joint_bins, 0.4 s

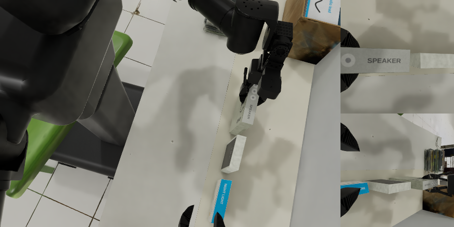R joints 96 -105 -66 -91 -50 -19 56, 394 -254 219, 1 82 -58, 100 -1 1, 59. L joints -34 27 -38 -102 -39 43 -94, 457 104 158, 0 -35 -94, -100 1 0, 28. Camera 297 -231 969, -8 27 -96, 96 28 0

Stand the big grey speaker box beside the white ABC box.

128 128 128 128 128 128 128 161 126 138 118 126 148 131 147 0
